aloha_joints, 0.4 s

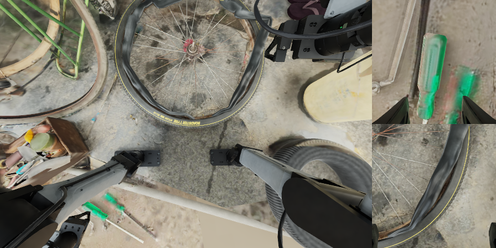R joints -13 78 98 -85 -6 -11, 274 -256 304, 45 -1 -89, -2 -100 0, 98. L joints 148 99 59 -49 14 78, -229 397 34, 10 22 -97, 94 -34 2, 48. Camera 55 1 561, 17 -1 -98, -1 -100 1
[2.588, 1.719, 1.029, -0.850, 0.237, 1.357, 0.49, -0.230, 1.355, 1.715, -1.476, -0.100, -0.189, 1.00]

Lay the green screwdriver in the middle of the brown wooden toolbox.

[2.603, 1.744, 1.006, -0.802, 0.287, 1.457, 0.50, -0.230, 1.355, 1.715, -1.476, -0.100, -0.189, 1.00]
